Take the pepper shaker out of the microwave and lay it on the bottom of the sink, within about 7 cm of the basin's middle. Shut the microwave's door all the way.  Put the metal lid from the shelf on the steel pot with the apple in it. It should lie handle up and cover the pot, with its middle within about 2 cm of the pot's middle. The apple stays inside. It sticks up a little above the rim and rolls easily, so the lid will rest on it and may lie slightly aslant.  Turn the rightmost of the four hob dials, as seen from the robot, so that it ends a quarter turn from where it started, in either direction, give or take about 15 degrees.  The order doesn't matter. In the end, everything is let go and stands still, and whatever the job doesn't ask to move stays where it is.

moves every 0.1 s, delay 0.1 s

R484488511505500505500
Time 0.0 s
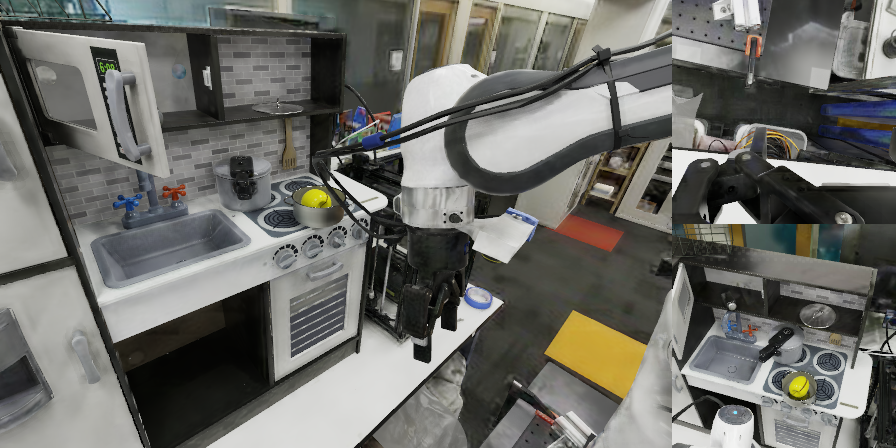C528 R542592331510595470439482423088e639496300

R469475522509500509500
R455463531513500513500
R449455536516500514500
R446454538517500514500
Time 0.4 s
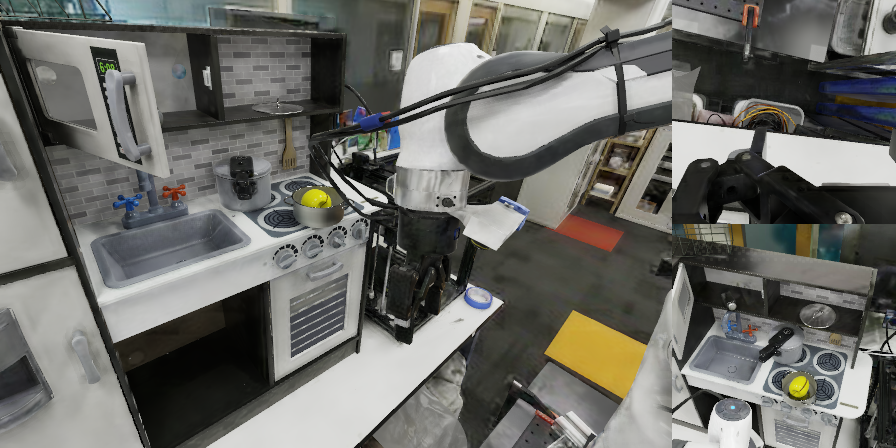C528 R532585337498598478441481421088e638496300

R446454539517501514500
R445456540516502514500
R445457541516502514500
R445457542516502513500
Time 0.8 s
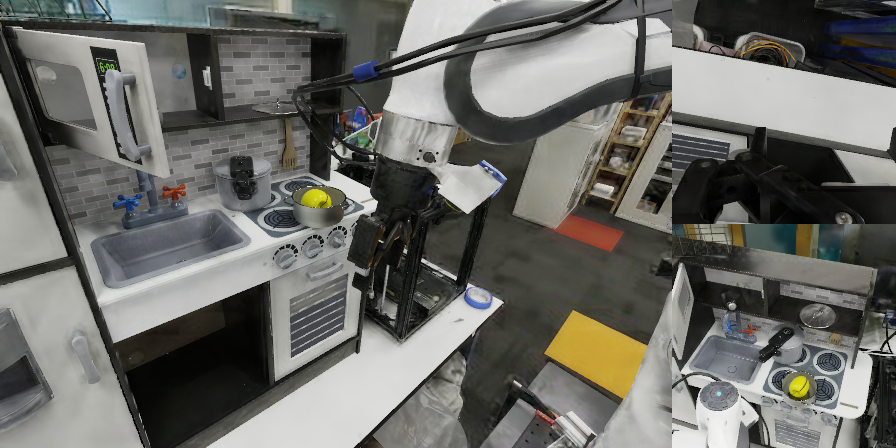C528 R516572347481598494445484418088e636495300

R445456542516502513500
R444456541516502513500
R443455541516502514500
R443456541516502514500
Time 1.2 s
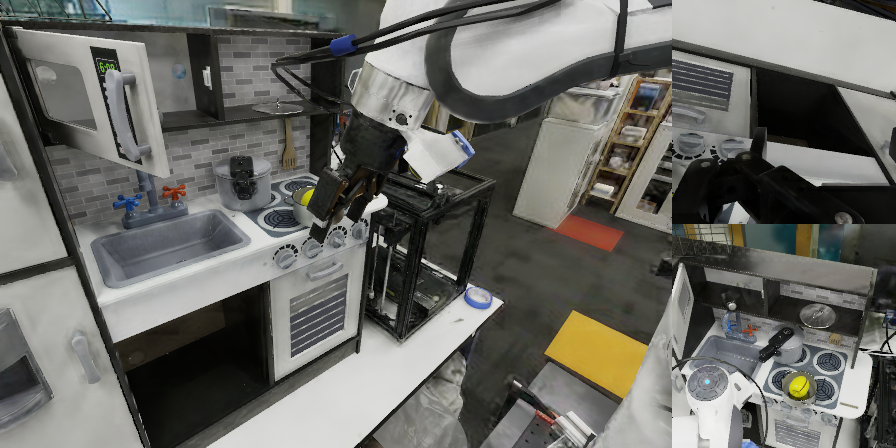C528 R502561357468594507446488417088e632494301

R443456541516502514500
R443455541516502514500
R443455540515502514500
R442455540515502514500
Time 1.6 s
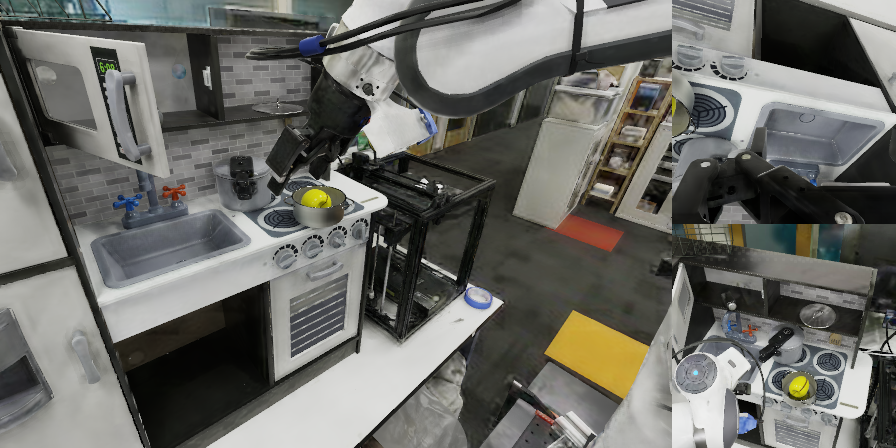C528 R485547368452584524447494415088e625493305

R441455540515501515500
R445461537513501513500
R449467534510501511500
R452471531509501510500
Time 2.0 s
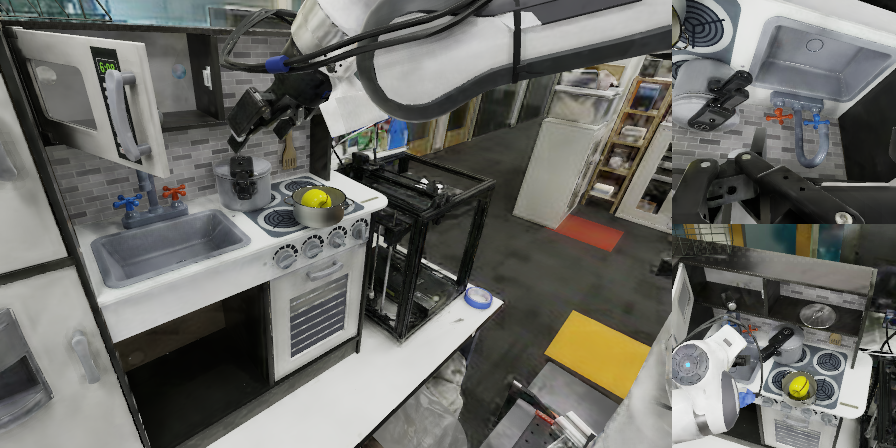C528 R470536378441573535447498415088e617492310

R452474530508501510500
R451477529507500509500
R450479528506500509500
R448482528505500508500
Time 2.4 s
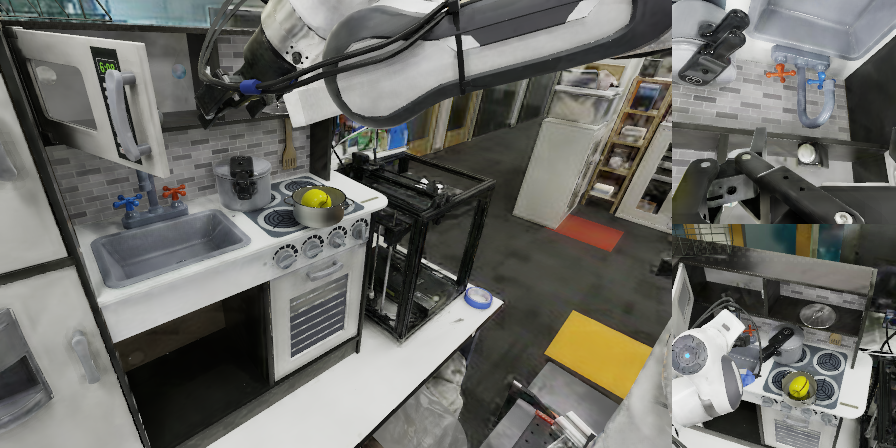C528 R458530385435565540448500415088e608493316

R447484528505500508500
R449487527504499507500
R459489522503499506500
R464489520502500505500
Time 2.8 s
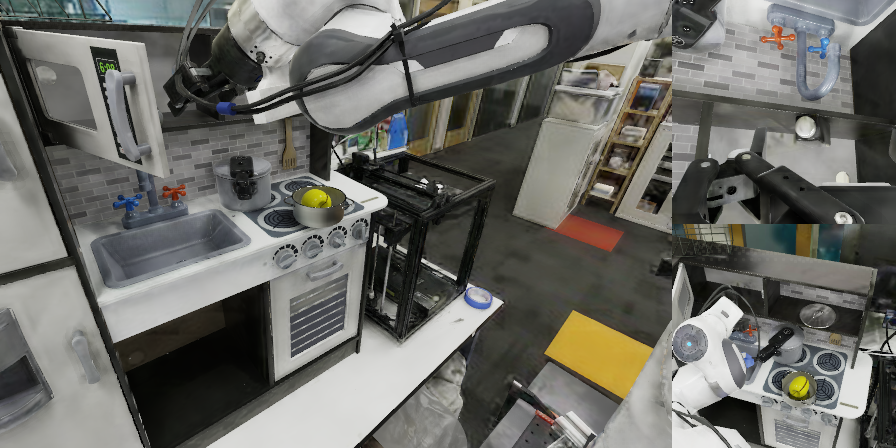C528 R445528391431559542449501414088e599495324

R469489517502500505500
R471488514502500505500
R474489511501500504500
R477491509501500504500
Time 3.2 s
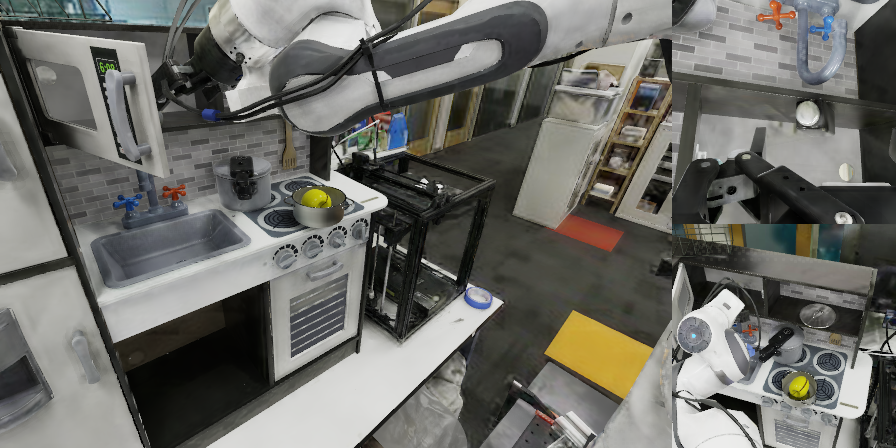C528 R439528394430557543449501414088e594497329

R479491508501500503500
R482492507501500503500
R483492507501500503500
R484492508501500503500
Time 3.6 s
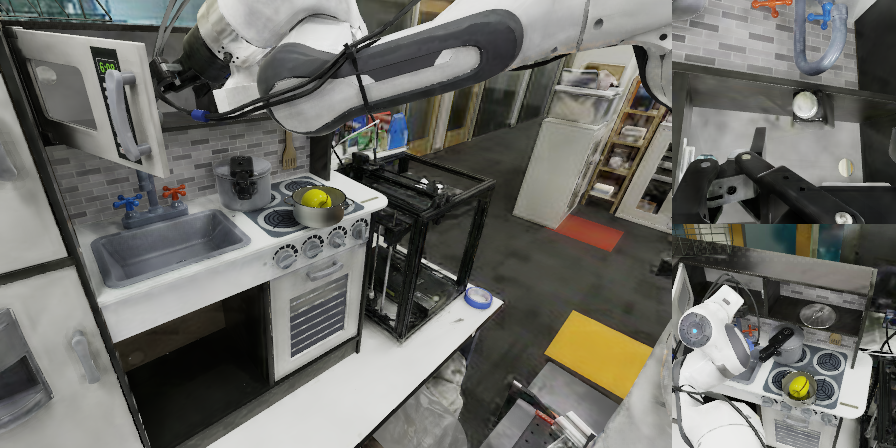C528 R434527396428555543449501414088e590499333

R485492508501500503500
R488493506
R491493505
R493493504
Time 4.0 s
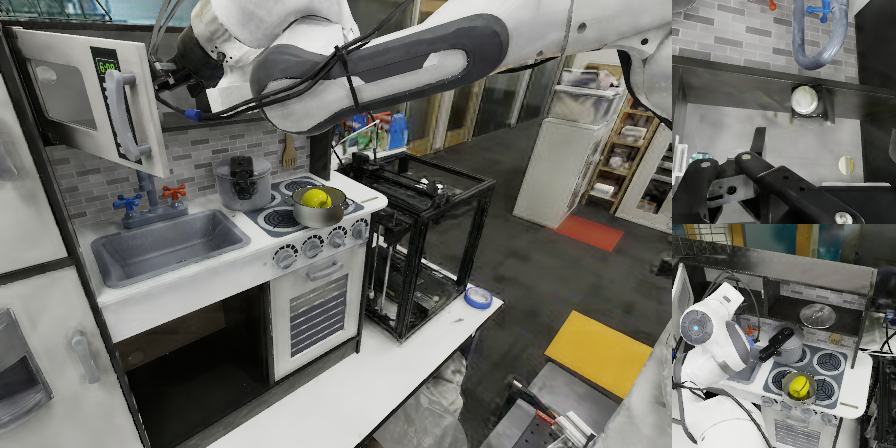C528 R432527397428555542449500414088e589500334

R495493503
R495493503
R495493503
R496495503
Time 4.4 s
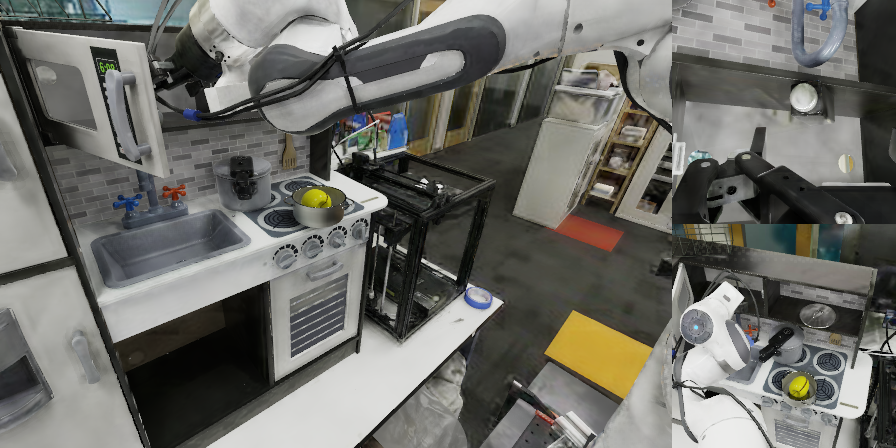C528 R431526397427554543449500414088e588500335

R497497503
R499499502
hold
hold
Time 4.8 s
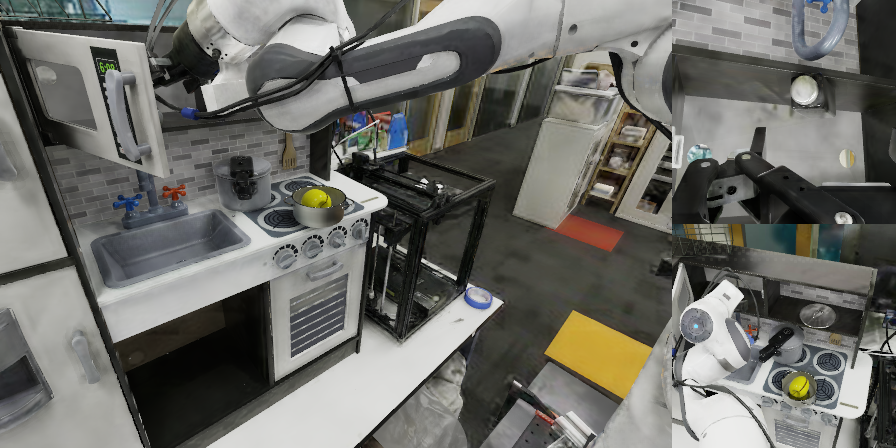C528 R431525398427553543449500414088e587501335

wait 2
R490508506
R479516512
R470522517
R466525520
